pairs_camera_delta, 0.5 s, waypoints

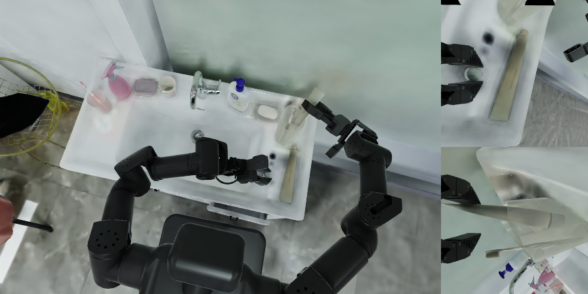R 348 -177 1109, -64 -65 40, -67 22 -71, 54. L 190 115 1140, 64 16 75, 7 96 -27, 26. Camera 1158, 0 -26 -97

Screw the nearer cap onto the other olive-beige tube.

R: position x=+24 y=+24 z=-25 rotation rx=+0.2 ry=-1.8 rz=+2.3 grip=+1 | L: position x=-7 y=-14 z=-30 rotation rx=+16.7 ry=+5.6 rz=-2.8 grip=-26
